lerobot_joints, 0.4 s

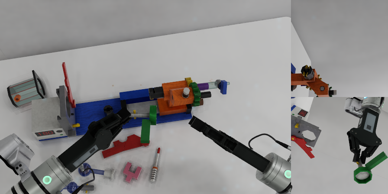R joints 7 97 24 59 28 71 72, 317 -74 238, 62 77 18, -44 14 89, 47. L joints 4 -109 -76 -72 46 -59 30, 354 57 237, 55 -84 5, -2 4 100, 9. Camera 110 55 785, 45 -7 -89, -15 -99 0
{"right_j1.pos": 6.9, "right_j2.pos": 96.7, "right_j3.pos": 23.9, "right_j4.pos": 59.5, "right_j5.pos": 28.0, "right_j6.pos": 70.6, "right_j7.pos": 72.0, "right_grip.pos": 76, "left_j1.pos": 3.5, "left_j2.pos": -109.2, "left_j3.pos": -75.7, "left_j4.pos": -71.8, "left_j5.pos": 46.2, "left_j6.pos": -59.2, "left_j7.pos": 30.2, "left_grip.pos": 15}

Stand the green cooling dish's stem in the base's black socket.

{"right_j1.pos": 7.5, "right_j2.pos": 100.2, "right_j3.pos": 24.0, "right_j4.pos": 60.4, "right_j5.pos": 28.2, "right_j6.pos": 67.0, "right_j7.pos": 69.5, "right_grip.pos": 76, "left_j1.pos": 3.6, "left_j2.pos": -109.2, "left_j3.pos": -75.7, "left_j4.pos": -71.8, "left_j5.pos": 46.1, "left_j6.pos": -59.2, "left_j7.pos": 30.3, "left_grip.pos": 0}
